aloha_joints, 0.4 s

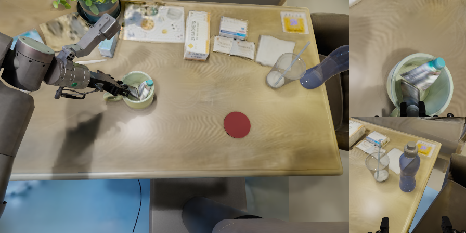R joints -51 30 76 -128 32 44 67, 258 -429 311, 76 31 -56, 39 -92 2, 70. L joints -18 64 22 -91 -31 51 -59, 414 301 101, 20 -52 -83, -67 -69 26, 16. Camera 154 204 707, 27 -8 -96, -3 -100 8
[-0.312, 1.120, 0.392, -1.583, -0.539, 0.898, -1.023, 0.22, -0.891, 0.528, 1.331, -2.230, 0.565, 0.772, 1.178, 1.00]

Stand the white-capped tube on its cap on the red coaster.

[-0.412, 1.211, 0.360, -1.669, -0.570, 1.035, -1.117, 0.00, -0.912, 0.604, 1.208, -2.183, 0.731, 0.821, 1.117, 0.48]
